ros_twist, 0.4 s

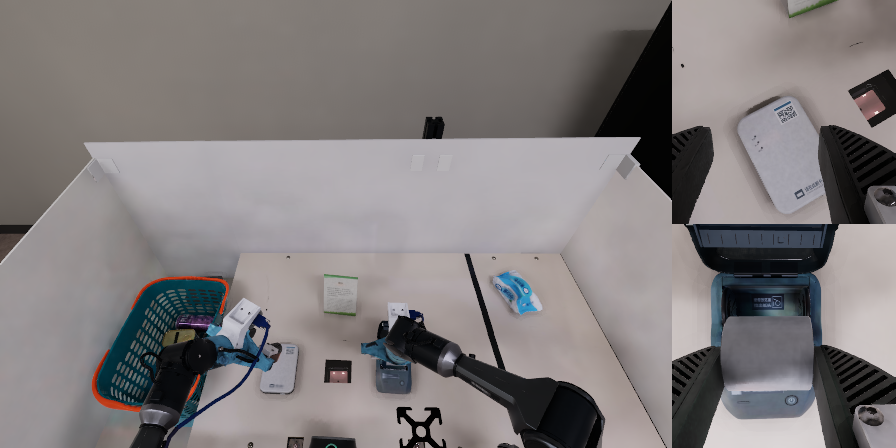R 242 -109 241, 29 -5 -95, -4 -100 4, 48. L 242 206 315, 53 -32 -78, -51 -86 0, 61. Camera -128 9 1074, 70 3 -71, 2 -100 -3

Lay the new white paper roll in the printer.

right_twist: {linear: {x: 0.012, y: 0.000, z: -0.053}, angular: {x: 0.00, y: 0.00, z: 0.00}}
right_gripper: {position: 0.003}
left_twist: {linear: {x: 0.000, y: 0.000, z: 0.000}, angular: {x: 0.00, y: 0.00, z: 0.00}}
left_gripper: {position: 0.062}
